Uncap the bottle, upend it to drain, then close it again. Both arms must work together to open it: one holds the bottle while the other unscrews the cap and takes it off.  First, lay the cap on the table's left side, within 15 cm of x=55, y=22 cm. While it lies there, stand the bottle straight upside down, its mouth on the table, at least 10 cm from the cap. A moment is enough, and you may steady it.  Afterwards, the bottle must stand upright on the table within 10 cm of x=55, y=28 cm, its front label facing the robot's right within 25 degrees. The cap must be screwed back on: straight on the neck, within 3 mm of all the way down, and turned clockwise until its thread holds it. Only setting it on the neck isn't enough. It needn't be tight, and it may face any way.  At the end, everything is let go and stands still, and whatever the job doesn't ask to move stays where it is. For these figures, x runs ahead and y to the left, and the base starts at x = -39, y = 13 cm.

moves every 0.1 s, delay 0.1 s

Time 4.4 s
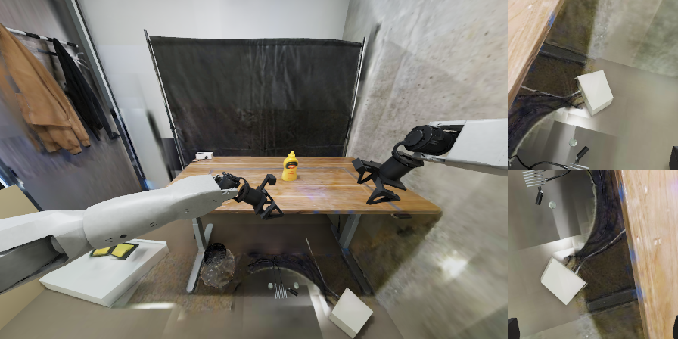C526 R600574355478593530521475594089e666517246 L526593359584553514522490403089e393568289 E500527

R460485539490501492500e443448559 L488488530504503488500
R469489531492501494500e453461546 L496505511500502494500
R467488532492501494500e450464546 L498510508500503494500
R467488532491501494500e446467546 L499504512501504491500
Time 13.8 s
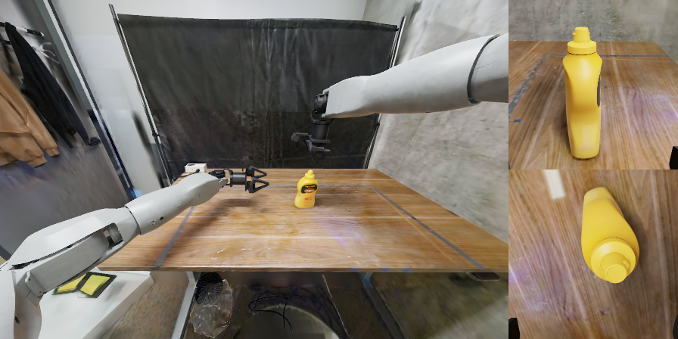C526 R563559391499600500523500597089e601488291 L515581391600503502502500400089e401578300 E500527

R499507504500500500494e490499503 L528522504500501502500
R498507504500500499492 L531524504500501502500
R497506505500500499495 L532524503500501502500
R498506504 L525518502
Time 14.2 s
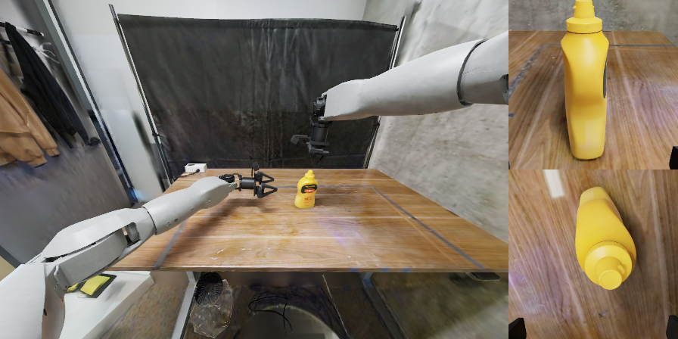C526 R563561393500600500524500597080e599488292 L526589393600506502502500400089e408581304 E500527

R498507503500500500495 L520515503500500501500e518512505
R499506503500500500495 L518514503501500502500e516512504
R500504503e493499501 L515515504
R499503502e492497500 L512511502
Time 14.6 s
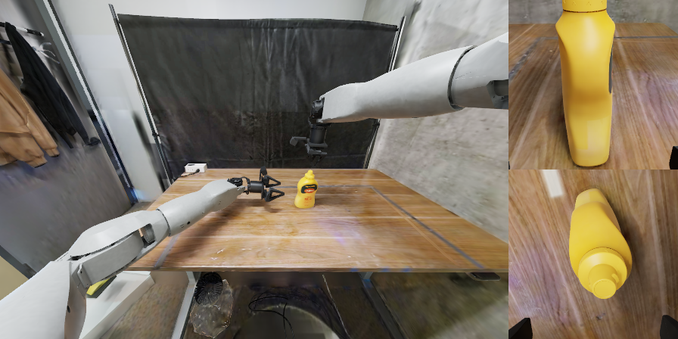C526 R562563394500600500524500597074e598489294 L534595394600508501501501400089e415584306 E500527

R498502501 L510508501
R499501501 L508507502
R500501501 L507507502
R500501502 L507507501
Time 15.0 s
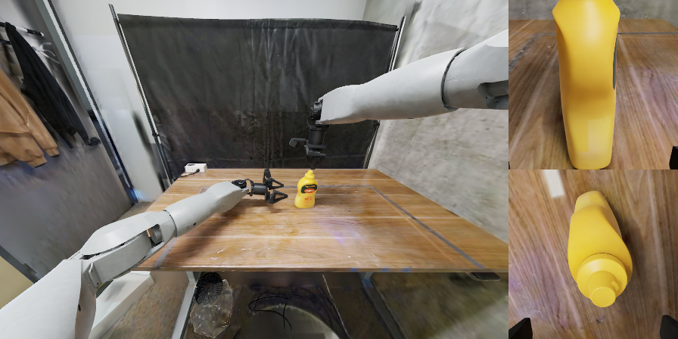C526 R562565394500600500524500597074e596489294 L537598394600508501501501400089e418586307 E500527

R499502502 L506506501500500501500
R499502501e492497500 L506505502
R499502501e491496500 L506504502
L504503501
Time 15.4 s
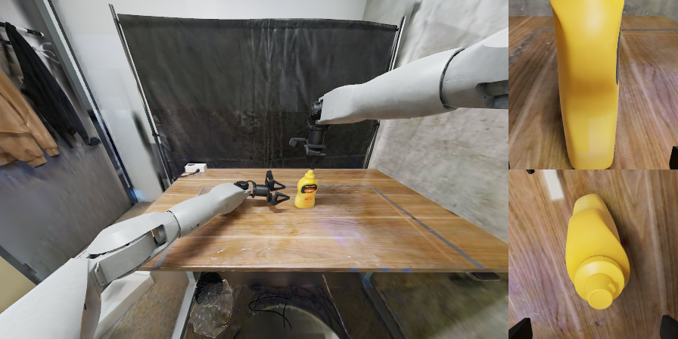C526 R562565395500600500524500597074e595489294 L540600395600509501501501400089e420587308 E500527

L502502500
hold
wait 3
L504502501
L509504501
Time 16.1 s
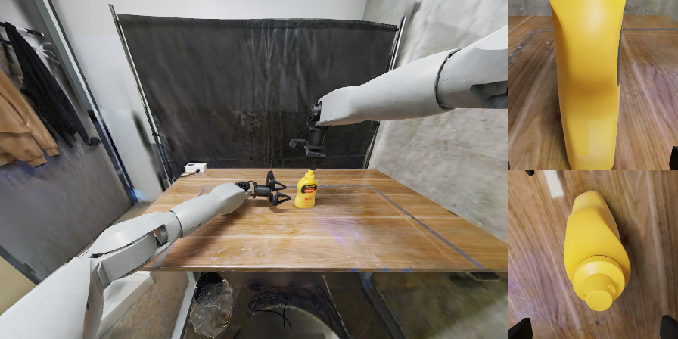C526 R562566395500600500524500597074e594488294 L541601395600509501501501400089e422587308 E500527

L522507501
L533510500500501501500
L525507498
L523504497
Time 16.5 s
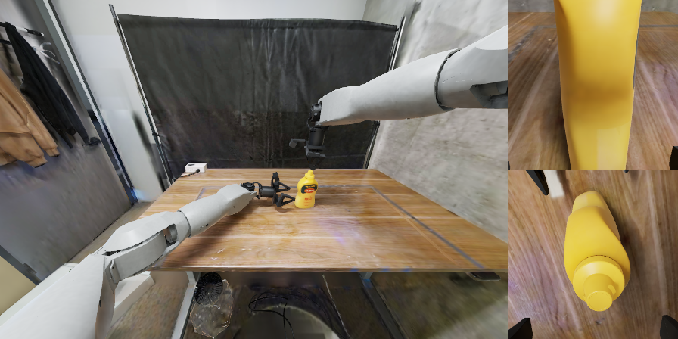C526 R562566395500600500524500597074e594488294 L549604396600510502501501400089e427588310 E500527

L520504501
L520506503
L516503499e515507501
L514502498e512507500
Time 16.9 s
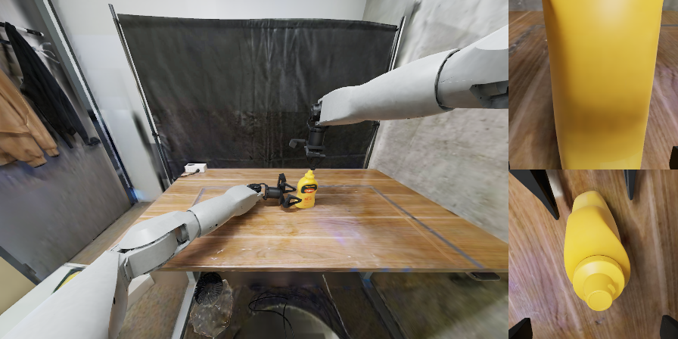C526 R562566395500600500524500597074e594488294 L556606396599510502502501400089e433589311 E500527

L512503499
L511502500
L510501500
L509500500
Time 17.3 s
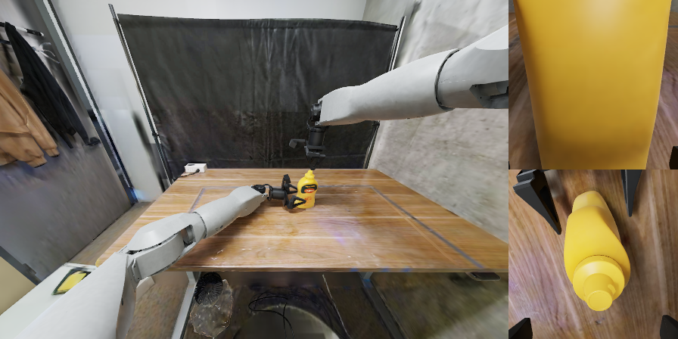C526 R562566395500600500524500597074e594488294 L560606396600509501501501400089e437591312 E500527

L506500500
L506500500
L507501500
L506500500
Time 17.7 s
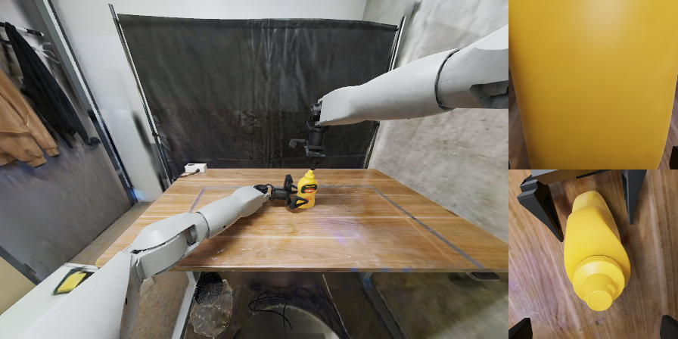C526 R562566395500600500524500597074e594488294 L563607396600509501501501400089e439591312 E500527

L504500499499500500460
L502500500499500500460
L500500501500500500460
L500499500500500500460
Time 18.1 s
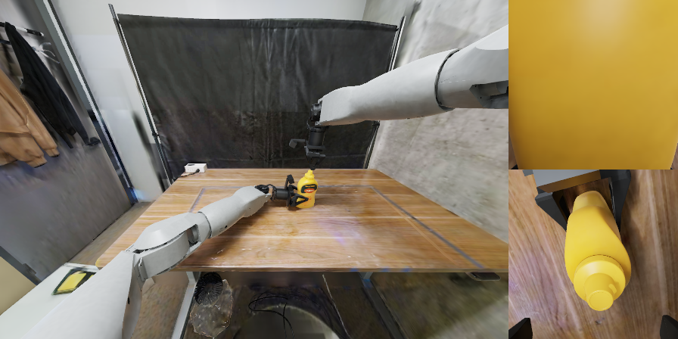C526 R562566395500600500524500597074e594488294 L564607396600510501501501400055e440591312 E500527

L500499500500500500460
L500499500500500500460
L500500500500500500460
hold
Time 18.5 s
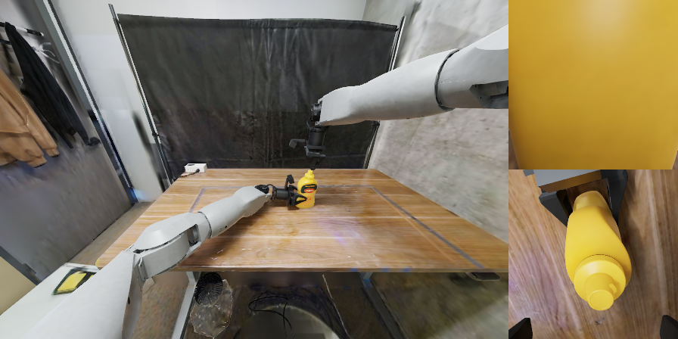C526 R562566395500600500524500597074e594488294 L564607396600510501501501400047e440591312 E500527

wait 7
R500504500
R501508500
R501517501499499500485
R501524501499499501485
R501528500499500501488
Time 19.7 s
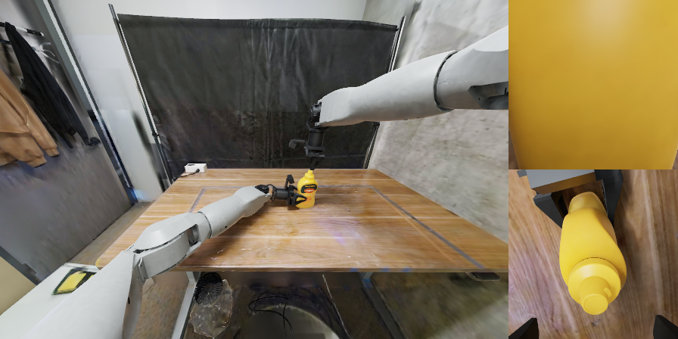C526 R562568396501600501523499597062e594489295 L564607396600510501501501400047e440591312 E500527

R502527498
R502518498e496502503
R502511498e494499501
R502505499500500499460
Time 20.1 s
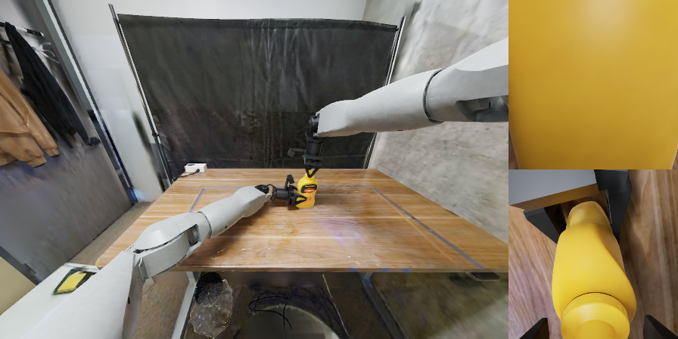C526 R562578396499600500523501597055e594492297 L564607396600510501501501400047e440591312 E500527

R499500500500500499460
R498499499500500499460
R499499499500500500461
R499499499500500500461
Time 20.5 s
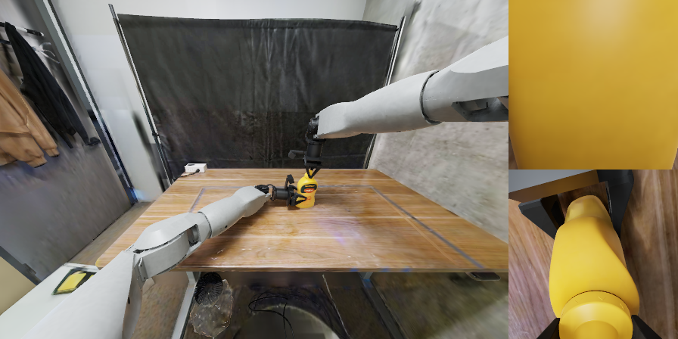C526 R563579396500600500523500597040e593492297 L564607396600509501501501400047e440591312 E500527

R500499499500500500461
hold
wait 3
R500500500500490500490
R500500500500480500490
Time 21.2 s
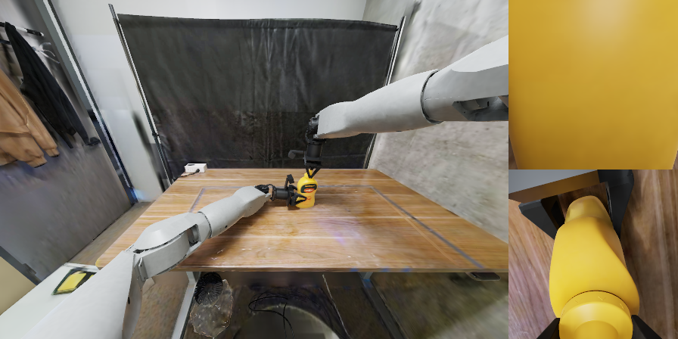C526 R563579396500600500521500598039e593492297 L564607396600509501501501400047e440591312 E500527

R500500500499465500490
R499500500499455501490
R499501499499449501490
R499501499499445501490
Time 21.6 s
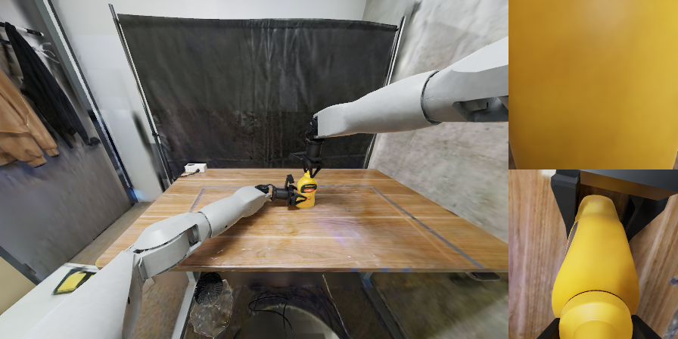C526 R563578396501600500471501596039e594492297 L564607396600509501501501400047e440591312 E500527

R499501499499443501490
R500501499499440501490
R500502499499448501490
R500502499499456501490
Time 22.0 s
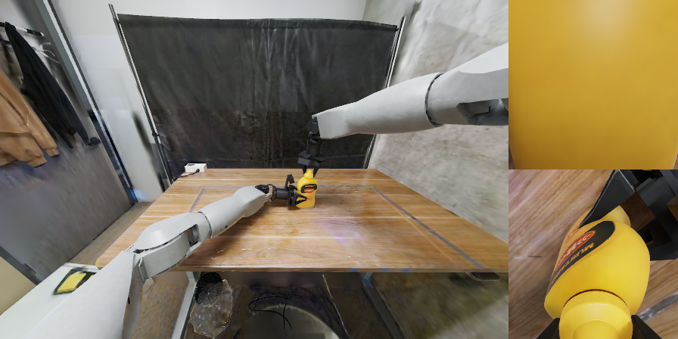C526 R563578396502600499419502558039e596494297 L564607396600509501501501400047e440591312 E500527

R500500499499475501490
R500498499499494501490
R500494500
R500490500
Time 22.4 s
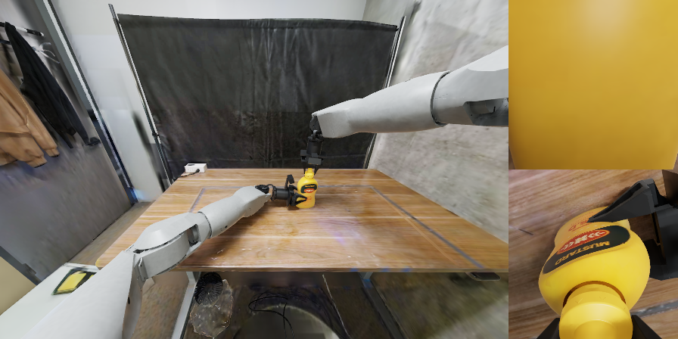C526 R562576396501600499405501531039e598494297 L564607396600509501501501400047e440591312 E500527

R500485500e507501498
R501482501e509502498
R501484502
R506489501
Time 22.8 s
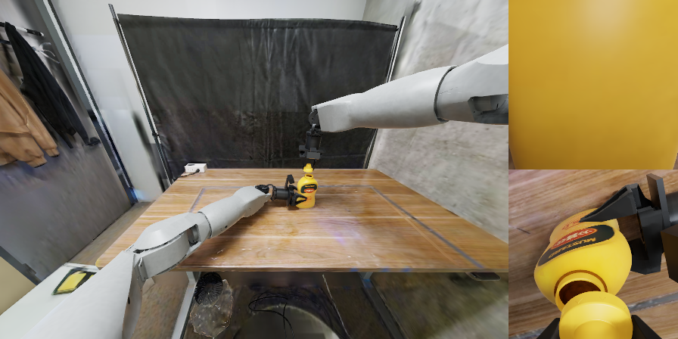C526 R560570396500600499405501530039e599494297 L564607396600509501501501400047e440591312 E500527

R504495500
R502499500
R502501501
R502502501
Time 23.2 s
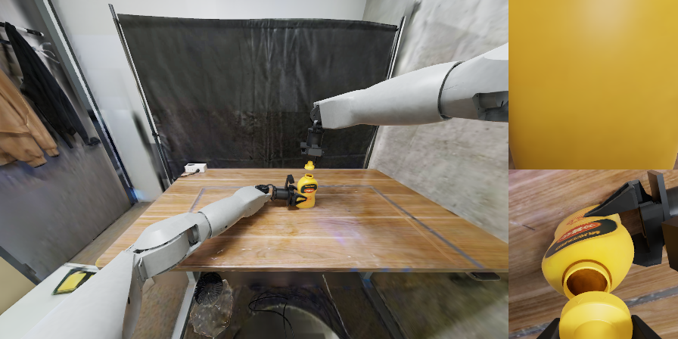C526 R561567396500600499405501531039e600494296 L564607396600509501501501400047e440591312 E500527

R502502500
R502502500
R502502500
R502502500
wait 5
R500499500 L497498500
L495497500
R500498500 L485494499500498500490
R500497500 L475490498500496500490
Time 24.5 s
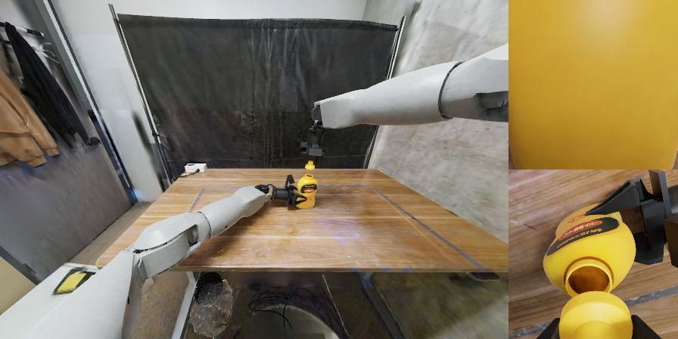C526 R561567396500600499405501531039e600494296 L564607395600510501501501400047e438591312 E500527

R500496500e507505501 L464491497500494500490
R499496500e508506501 L458492498500491500490
R500496501 L462495498499492500490
R501499501 L463497495499493500490e463508481
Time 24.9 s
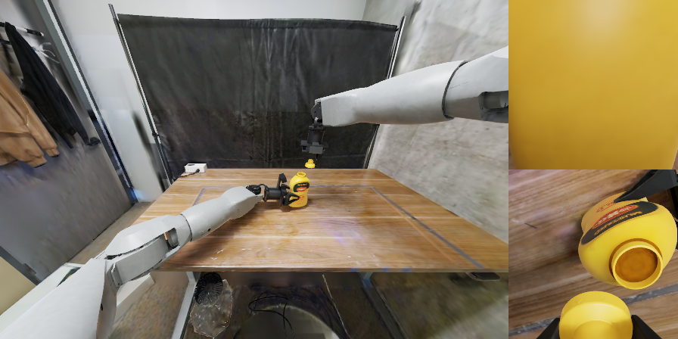C526 R561565396500600499405501530039e601495296 L554604394599510509509501400047e427590309 E500527

R500499501 L463496496500491499490e464509479
R499498500 L462497492500491499490
R495500500500503500490 L458499493500491501490
R491502499500505500490 L457496495501491502490
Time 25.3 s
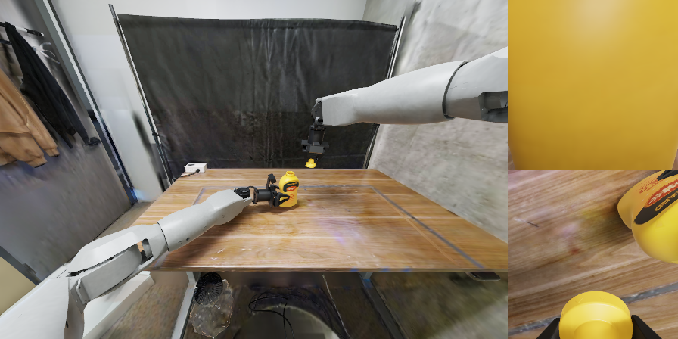C526 R561565396500600499405501531039e602495296 L539602392597510522522501402047e411592301 E500527

R489503498500505500490e499502502 L459491496503491501490
R484506497500507500490e496501502 L460490495503491501490e468501476
R479510496500509501490 L460489494503492501490e469501475
R478511496500510500490 L461494493502492502490
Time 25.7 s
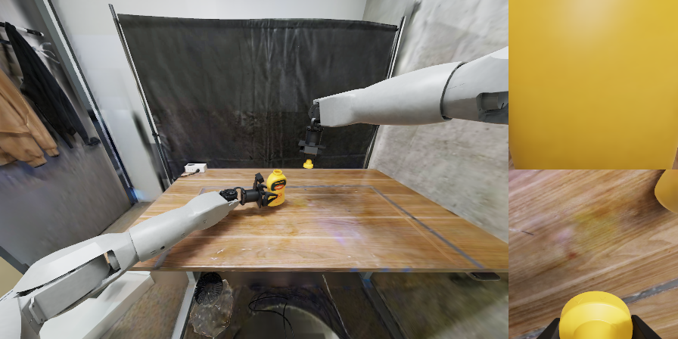C526 R558566396500600500409500541039e601495297 L524597391593510534534505406047e398591293 E500527

R476514495500510499490 L461496494503492503490
R474517495500510500490 L461491494504492503490
R474519495500510500490 L460488494504491502490
R475523495499510500490e475494504 L460488495504491502490
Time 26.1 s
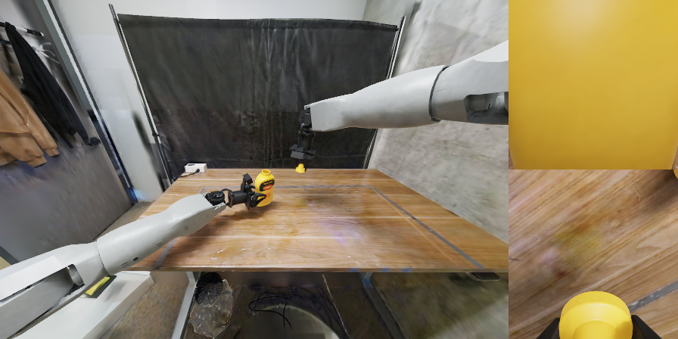C526 R550571394499600501416499555039e596494298 L509596388588512545544510411047e387590284 E500527

R474526494499510499490e472494504 L460490494503492502490e476497473
R472525494500510498490 L461491494503492502490e478497473
R467524494500509500490 L461494493503492502490
R471527494500509500490 L462496492503492503490
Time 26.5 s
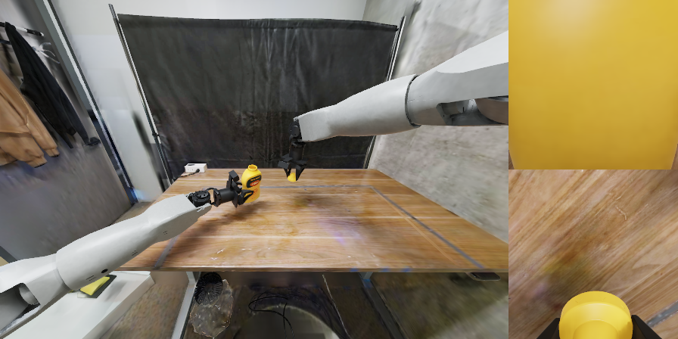C526 R541581393500600500426500568039e588494300 L495590387582511556554515417047e378587274 E500527

R473530494500510500490e473502506 L461492494503491502490
R472532492499510499490e469502506 L461488495504492502490
R472530493499509498490 L461487494504492502490
R469528494500509500490 L461489494504492502490
